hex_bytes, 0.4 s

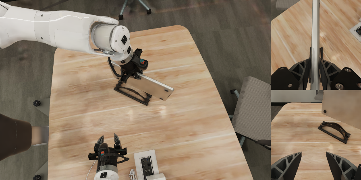R -111 728 -35, -10 71 70, 99 -1 15, 49. L 22 661 225, 38 91 -19, -44 0 -90, 14. Camera 971, 1 97 24, 100 -1 0

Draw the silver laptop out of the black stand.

8068017FE8018007F664371C92D7C07427E79ACFFF
